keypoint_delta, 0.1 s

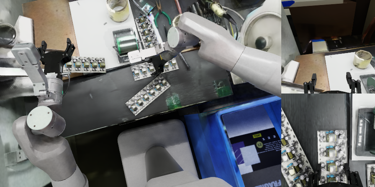R 47 751 227, -33 94 -9, -26 0 97, 52. L -267 537 236, -12 29 95, 99 1 12, 70. Camera 773, 0 99 15, 100 0 0

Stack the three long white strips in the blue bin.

R501490499490501540511501460
